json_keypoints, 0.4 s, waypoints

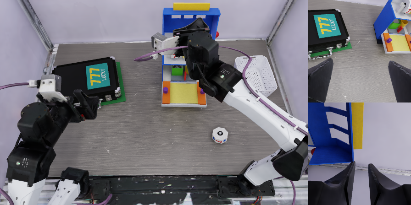R 399 -109 443, 99 11 -10, 10 0 100, 21. L 211 244 338, 94 -23 -24, -15 -95 28, 89. Camera -168 15 970, 49 1 -87, -1 -100 -2
{"right": {"points": [279.9, -122.5, 455.1, 396.5, -108.7, 423.0, 400.6, -108.8, 463.7]}, "left": {"points": [97.7, 271.4, 367.3, 202.5, 192.7, 353.3, 219.3, 295.5, 322.7]}}

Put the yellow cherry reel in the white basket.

{"right": {"points": [257.4, -110.3, 412.5, 372.7, -88.7, 374.6, 380.0, -117.5, 423.1]}, "left": {"points": [97.7, 271.4, 367.4, 202.5, 192.7, 353.5, 219.3, 295.5, 322.9]}}
